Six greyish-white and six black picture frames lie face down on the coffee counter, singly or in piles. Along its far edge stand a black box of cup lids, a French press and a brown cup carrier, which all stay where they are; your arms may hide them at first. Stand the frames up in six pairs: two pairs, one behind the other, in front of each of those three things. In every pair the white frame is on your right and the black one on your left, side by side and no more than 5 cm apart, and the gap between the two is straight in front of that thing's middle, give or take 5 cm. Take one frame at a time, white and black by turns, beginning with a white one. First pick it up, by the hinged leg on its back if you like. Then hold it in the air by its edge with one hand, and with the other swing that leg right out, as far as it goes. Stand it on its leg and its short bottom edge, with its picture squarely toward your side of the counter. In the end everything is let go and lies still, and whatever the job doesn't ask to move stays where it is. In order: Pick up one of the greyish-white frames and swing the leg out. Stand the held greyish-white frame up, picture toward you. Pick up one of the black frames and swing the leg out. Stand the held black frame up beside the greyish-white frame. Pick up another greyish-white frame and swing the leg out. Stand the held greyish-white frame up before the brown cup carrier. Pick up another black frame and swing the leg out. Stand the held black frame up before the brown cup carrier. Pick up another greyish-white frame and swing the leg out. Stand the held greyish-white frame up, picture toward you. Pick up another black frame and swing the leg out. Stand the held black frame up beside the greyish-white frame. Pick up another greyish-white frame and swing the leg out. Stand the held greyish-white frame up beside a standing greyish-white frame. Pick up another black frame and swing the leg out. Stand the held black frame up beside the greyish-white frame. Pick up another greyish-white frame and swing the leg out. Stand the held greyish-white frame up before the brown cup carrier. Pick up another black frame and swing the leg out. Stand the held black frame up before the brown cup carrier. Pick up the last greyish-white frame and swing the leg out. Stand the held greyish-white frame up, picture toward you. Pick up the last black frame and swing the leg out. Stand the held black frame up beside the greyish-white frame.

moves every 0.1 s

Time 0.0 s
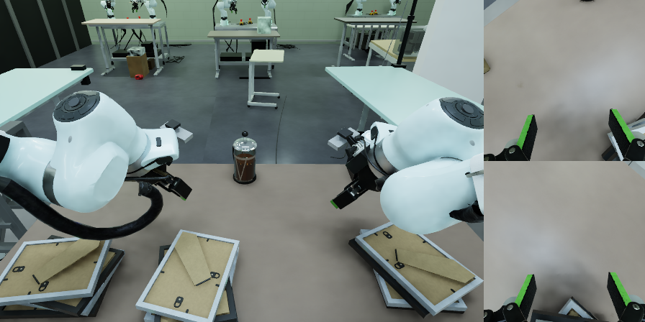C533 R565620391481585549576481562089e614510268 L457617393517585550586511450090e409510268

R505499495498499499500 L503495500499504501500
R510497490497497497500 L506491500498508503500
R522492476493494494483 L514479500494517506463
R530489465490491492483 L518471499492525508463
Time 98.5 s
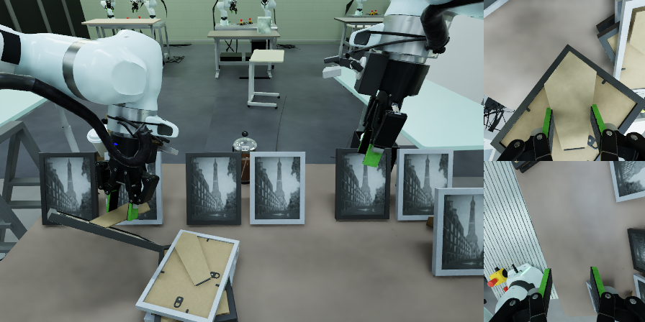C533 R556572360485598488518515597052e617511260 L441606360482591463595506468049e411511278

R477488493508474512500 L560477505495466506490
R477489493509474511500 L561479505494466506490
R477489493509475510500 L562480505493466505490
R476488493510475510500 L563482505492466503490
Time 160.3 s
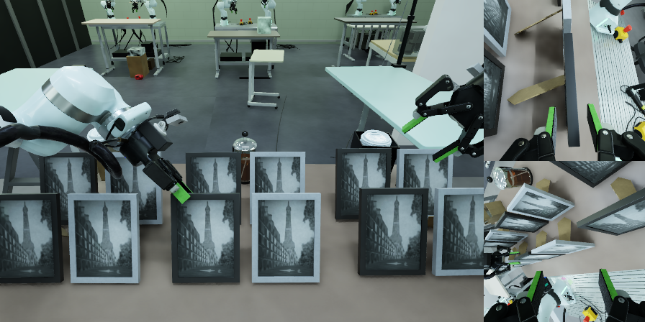C533 R580569365448583522571556457071e630521232 L470603370567564463503448415043e409512286

L472474509
L464463506500496505500
L459458502500493508500
L460454495500491510500
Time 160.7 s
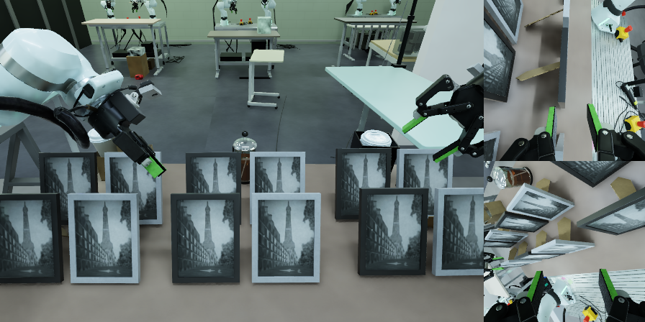C533 R580569365448583522571556457071e629521232 L456587373565569469514448415042e404511279

L460454491500490510500
L469466493500492509500
L478475495500494507500
L490491498499497504500
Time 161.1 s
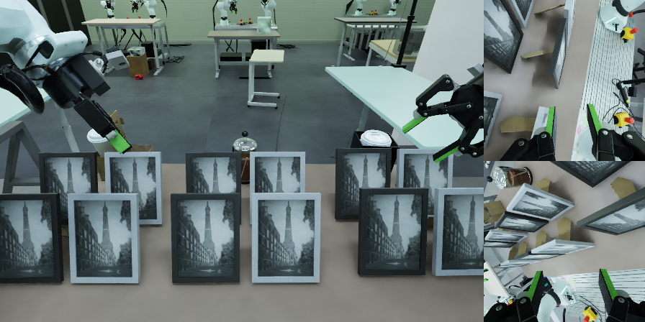C533 R580569365448583522571556457071e629521232 L444573370561575475528450418042e398511269

L496498500
hold
hold
hold
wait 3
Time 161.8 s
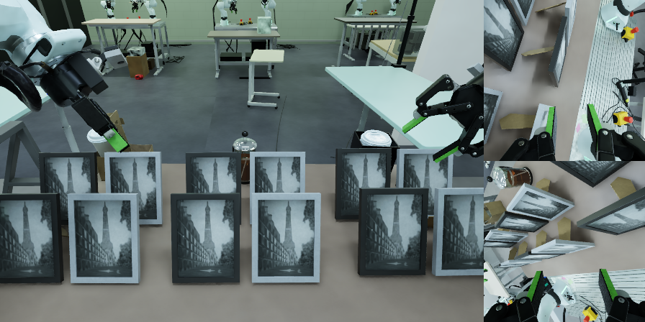C533 R580569365448583522571556457071e629521232 L443573370560576475529450418042e398511269

hold
hold
hold
hold
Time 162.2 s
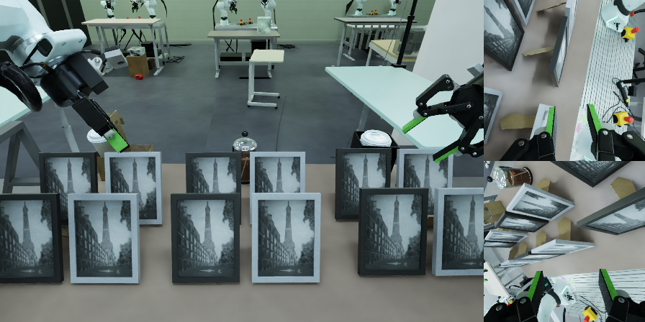C533 R580569365448583522571556457071e629521232 L443573370560576475529450418042e398511269

hold
hold
hold
hold
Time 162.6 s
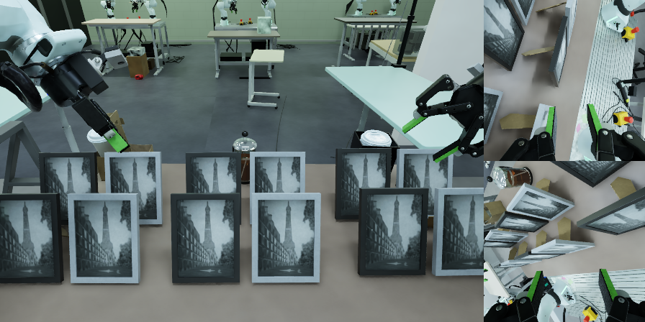C533 R580569365448583522571556457071e629521232 L443573370560576475529450418042e398511269

done
